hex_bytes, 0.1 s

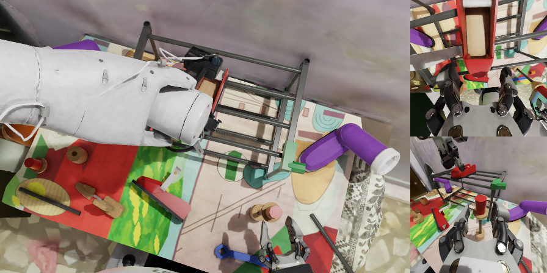R 151 727 -20, -18 0 98, 98 -1 18, 49. L -21 700 204, 11 96 24, 91 0 -41, 87. Camera 960, 0 98 22, 100 0 0

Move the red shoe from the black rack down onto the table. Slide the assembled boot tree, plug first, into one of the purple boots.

8037FB82F8008008009A17FA7FE82F80F7EC821479
